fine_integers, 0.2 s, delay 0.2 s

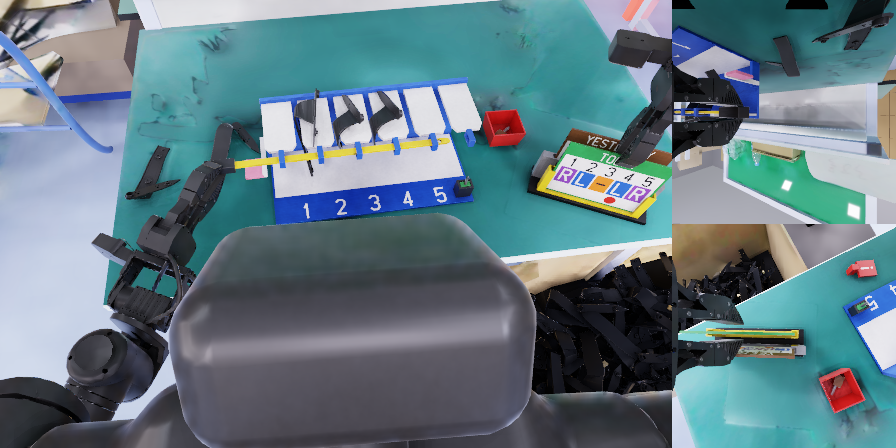R 469 -544 140, -10 5 -99, 91 -40 -11, 23. L 482 180 141, 90 -44 0, 0 0 100, 18. Camera 5 4 775, 50 -4 -87, -7 -100 0
46890,-54398,14021,-25545,-16592,926,2291,48201,18001,14128,13900,8707,8694,1803

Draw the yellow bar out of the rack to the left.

48062,-54042,18516,-25764,-16549,628,2398,47784,24599,14223,13881,8703,8753,0
